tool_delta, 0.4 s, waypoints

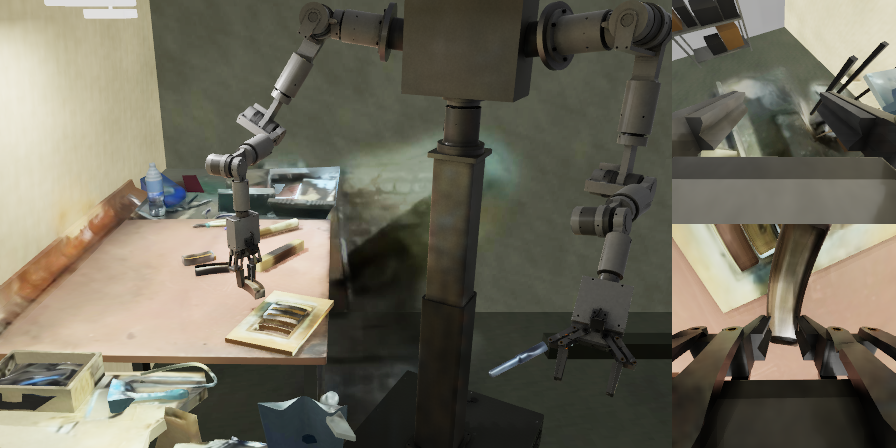R -268 761 1601, 0 100 2, -68 1 -73, 28. L 441 633 891, -38 67 -63, -86 -2 50, 74. Base. Head -17 60. Camera 852, 0 34 94, 100 0 0

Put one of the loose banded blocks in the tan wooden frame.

R591545502500500447495 L500499500500500500500 B500500500 E501500
